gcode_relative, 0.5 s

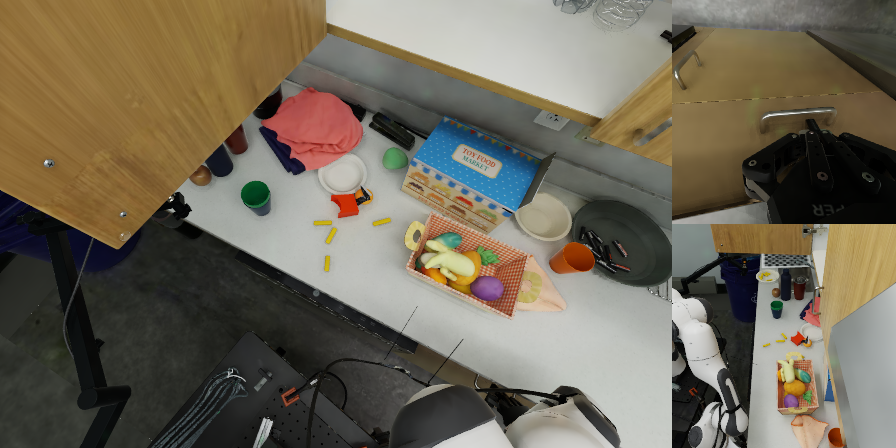R 485 -316 100, 37 29 -88, -26 94 20, 1. Camera 279 62 1053, 31 24 -92, 61 -79 0

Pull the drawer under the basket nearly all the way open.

G91 G1 X-41.6 Y-7.4 Z-4.4 A-1.1 B1.0 C-0.7 S0.0
